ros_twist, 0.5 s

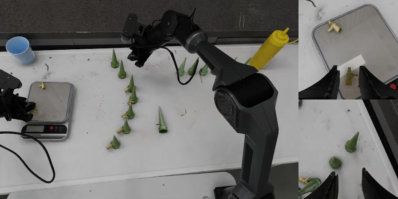R 468 -29 123, 25 49 -84, 95 -30 10, 31. L 312 296 84, 47 -30 -83, -53 -85 0, 25. Camera 2 5 718, 44 -11 -89, -8 -99 9

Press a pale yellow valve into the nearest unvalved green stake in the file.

right_twist: {linear: {x: 0.005, y: 0.023, z: 0.002}, angular: {x: 0.02, y: 0.02, z: 0.22}}
right_gripper: {position: 0.031}
left_twist: {linear: {x: 0.000, y: 0.000, z: 0.000}, angular: {x: 0.00, y: 0.00, z: 0.00}}
left_gripper: {position: 0.024}
